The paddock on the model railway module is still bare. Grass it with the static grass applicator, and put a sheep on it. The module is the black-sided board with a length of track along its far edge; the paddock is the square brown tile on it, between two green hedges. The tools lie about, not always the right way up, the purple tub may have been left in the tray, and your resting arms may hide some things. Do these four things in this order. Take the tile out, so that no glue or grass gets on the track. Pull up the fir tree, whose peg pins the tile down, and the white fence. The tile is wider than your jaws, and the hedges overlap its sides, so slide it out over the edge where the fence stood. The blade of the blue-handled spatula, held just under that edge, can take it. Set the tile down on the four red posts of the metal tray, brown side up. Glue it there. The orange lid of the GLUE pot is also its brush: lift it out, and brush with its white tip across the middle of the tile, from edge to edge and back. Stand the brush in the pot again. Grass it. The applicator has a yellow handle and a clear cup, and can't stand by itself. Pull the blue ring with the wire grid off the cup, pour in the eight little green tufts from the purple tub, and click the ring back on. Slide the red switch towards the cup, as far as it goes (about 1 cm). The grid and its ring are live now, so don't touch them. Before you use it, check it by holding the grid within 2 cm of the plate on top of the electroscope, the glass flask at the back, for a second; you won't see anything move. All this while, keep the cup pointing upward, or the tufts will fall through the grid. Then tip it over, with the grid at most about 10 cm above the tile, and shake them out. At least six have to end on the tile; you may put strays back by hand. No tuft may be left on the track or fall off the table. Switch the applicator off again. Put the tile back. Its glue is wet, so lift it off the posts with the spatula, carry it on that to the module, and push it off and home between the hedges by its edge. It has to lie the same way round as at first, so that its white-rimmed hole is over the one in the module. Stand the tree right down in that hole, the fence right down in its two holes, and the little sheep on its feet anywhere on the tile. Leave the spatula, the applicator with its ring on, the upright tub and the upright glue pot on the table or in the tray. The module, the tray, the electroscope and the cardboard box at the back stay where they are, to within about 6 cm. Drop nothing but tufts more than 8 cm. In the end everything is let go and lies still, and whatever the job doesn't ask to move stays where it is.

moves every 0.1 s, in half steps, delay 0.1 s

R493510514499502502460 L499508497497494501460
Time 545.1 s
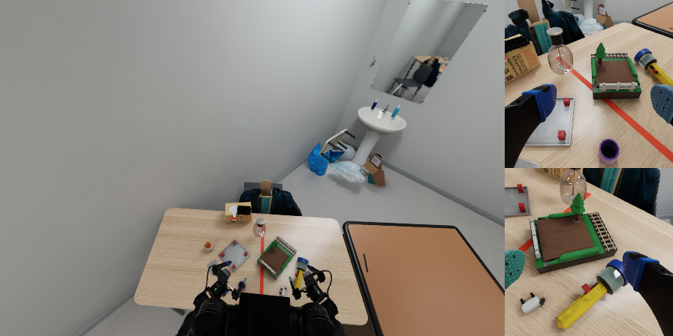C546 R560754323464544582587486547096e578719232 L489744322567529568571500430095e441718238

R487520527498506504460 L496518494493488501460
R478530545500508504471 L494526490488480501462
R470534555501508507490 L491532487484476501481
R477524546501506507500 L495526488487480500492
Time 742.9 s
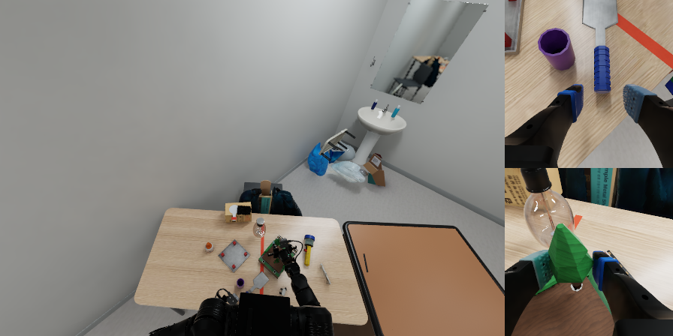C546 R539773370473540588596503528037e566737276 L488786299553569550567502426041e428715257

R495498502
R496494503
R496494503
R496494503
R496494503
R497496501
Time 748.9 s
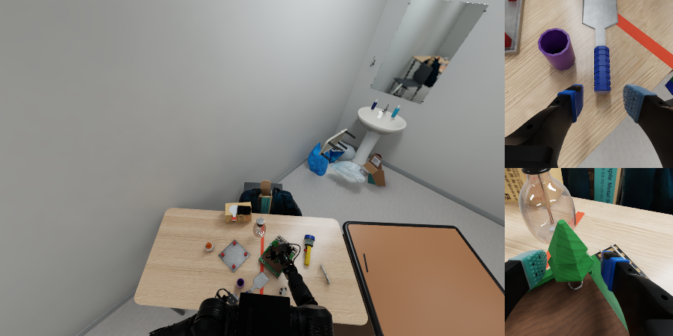C546 R538781371471533590595503530053e561737282 L488786299553569550567502426041e428715257

hold
hold
hold
hold
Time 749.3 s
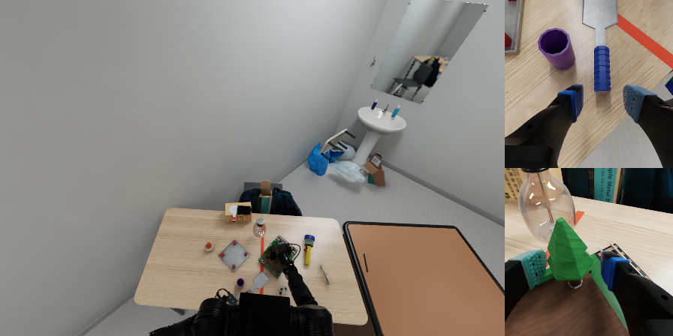C546 R538781371471534590595503530053e562737281 L488786299553569550567502426041e428715257

R509496487500502500500
R516492472498504499500
R529488452
R541492436494502499500
R552494437490502497500
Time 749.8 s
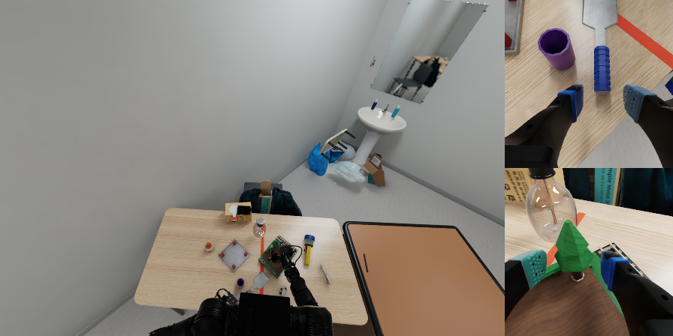C546 R541778364470534589595504530053e566737274 L488786299553569550567502426041e428715257

R559498440487502496500
R553500453488502496500
R557504457487502496500
R563506460483502494500
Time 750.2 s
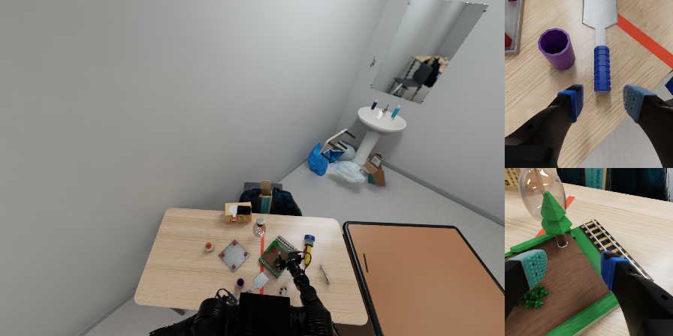C546 R551777355472542586596504529053e575735265 L488786299553569550567502426041e428715257

R573506461483502494500
R549504473488502496500
R550506471487502494500
R555504465485502495500
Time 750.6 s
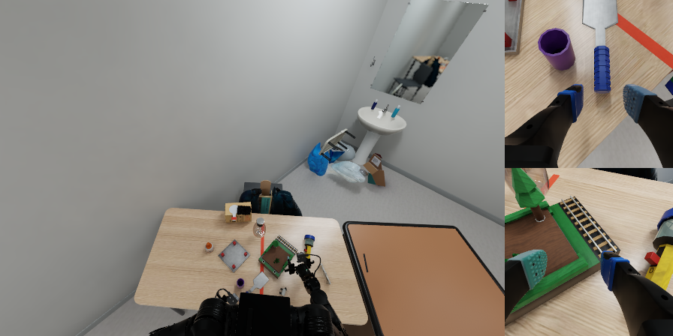C546 R561778350474551582596504528053e581730260 L488786299553569550567502426041e428715257

R574506459483502494500
R552504472489502495500
R550506471487502494500
R557506466484502496500
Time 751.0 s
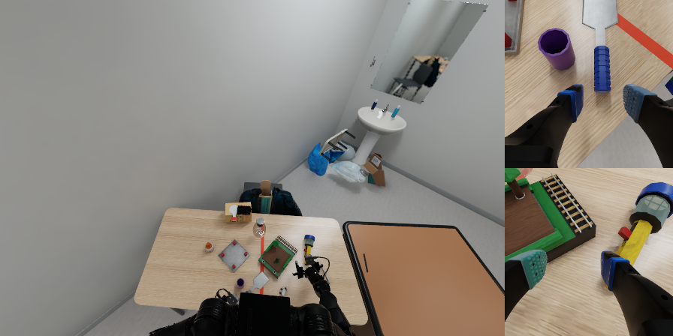C546 R572779344477559577596503527053e587726257 L488786299553569550567502426041e428715257

R573506461481502493500
R554504473487502494500
R553506471487502494500
R560508465485502495500
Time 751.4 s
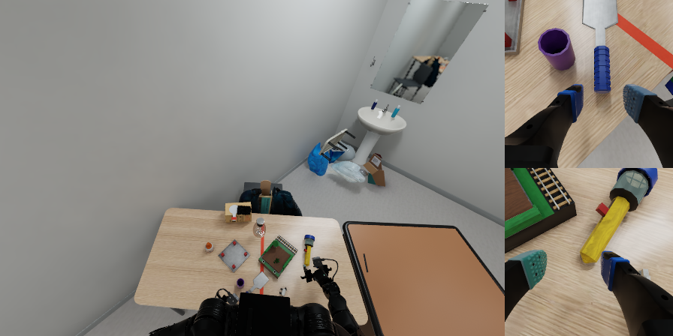C546 R582780339479566572596503526053e591721255 L488786299553569550567502426041e428715257

R574508459481504493500
R555506471487504494500
R548506475489502495500
R545506473488502496500
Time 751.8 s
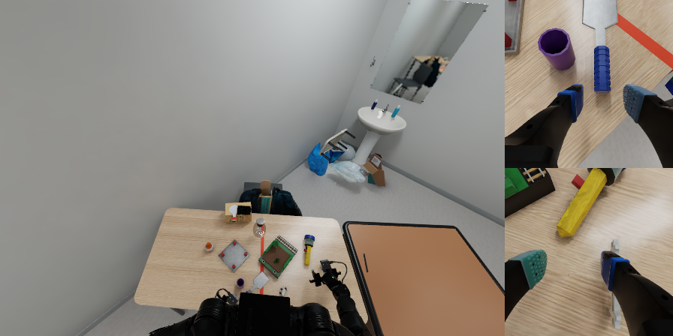C546 R593781333482573566597502525053e594717254 L488786299553569550567502426041e428715257

R549504473487504494500
R540502478491502496500
R532504480492502498500
R520504487495502497500
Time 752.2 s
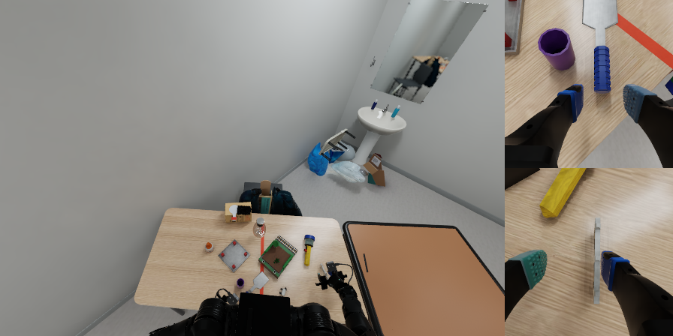C546 R601782329484578561597501524053e596714254 L488786299553569550567502426041e428715257

R517500493
R518500491496502498500
R521500490495502497500
R518500491
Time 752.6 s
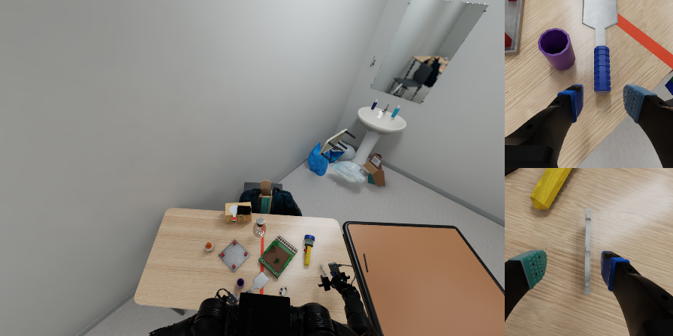C546 R603782328486579560597500523053e596714255 L488786299553569550567502426041e428715257

R516500490496500498500
R518500491496502498500
R514500494
R509500496
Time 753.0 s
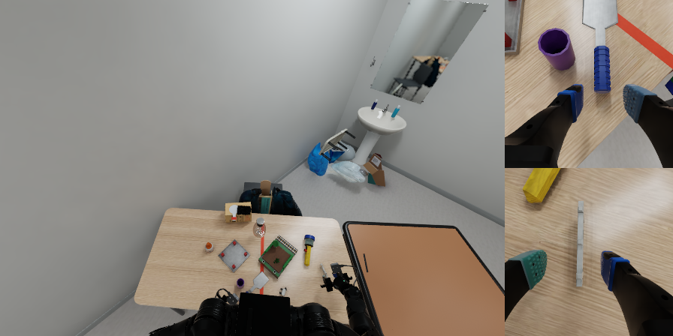C546 R606782326487580558597500523053e597713255 L488786299553569550567502426041e428715257

R504500497e507490504
Re506490505
R502502496
hold
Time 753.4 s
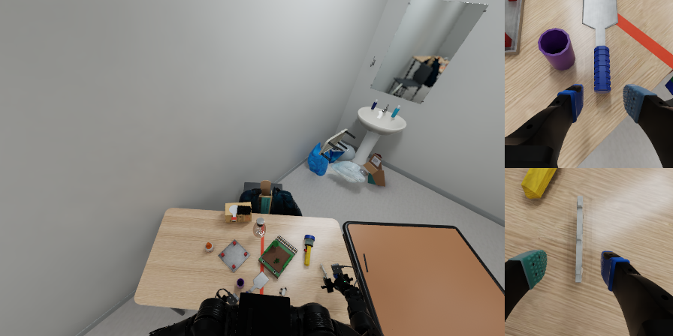C546 R606782325486581557597500523053e598712255 L488786299553569550567502426041e428715257

hold
hold
hold
hold
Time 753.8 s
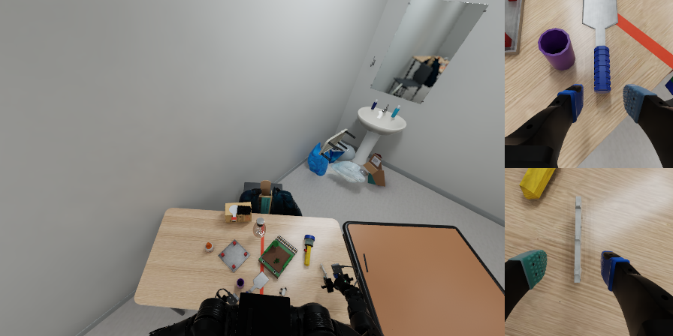C546 R606782326487581557597500523053e598712255 L488786299553569550567502426041e428715257

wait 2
R496512507497498501475
R491524513497498501475
R490516515499498502484
R490516515
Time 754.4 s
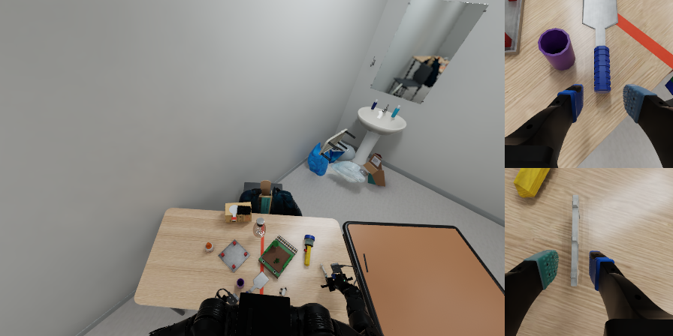C546 R606785327487581557597500523030e597714257 L488786299553569550567502426041e428715257

R496516518
R493518519
R492514516
R495508511
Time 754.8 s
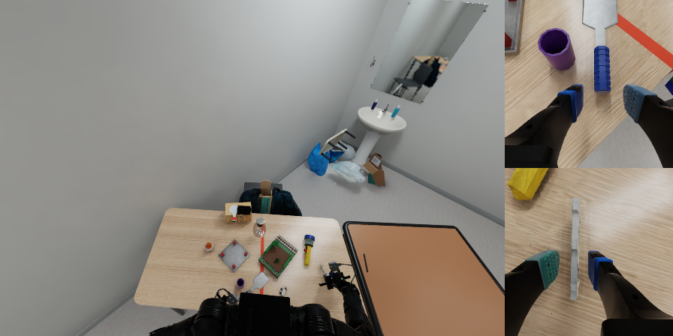C546 R606788330487582556597500523029e595717260 L488786299553569550567502426041e428715257

R495508511e502500514
R495510511e501500516
R496514509
R499508511
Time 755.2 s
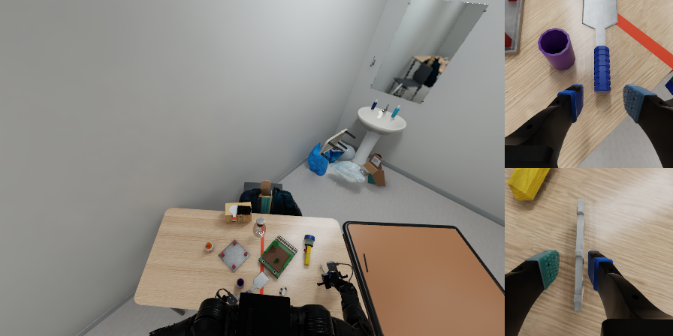C546 R605790331486582556597500524029e595718263 L488786299553569550567502426041e428715257

R496506507
R496502504
hold
hold
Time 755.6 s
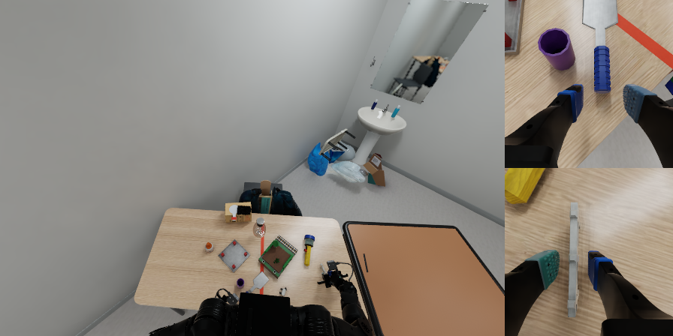C546 R605791332487582556597500523029e594719264 L488786299553569550567502426041e428715257

hold
R497500501502498501471
R497500501502498501471
R500500500500500500484
R498500499500500500494
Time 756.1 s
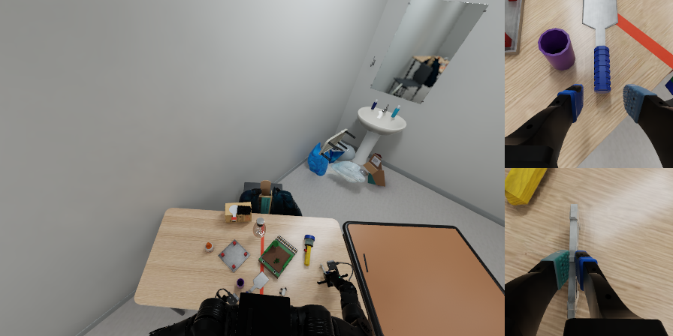C546 R605791332486581557597500524007e594718264 L488786299553569550567502426041e428715257

R500500500500500500494
R501502498500500500494
R500500500
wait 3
R504486500
R507472499501502498494
R500454500501500498494
R492446498
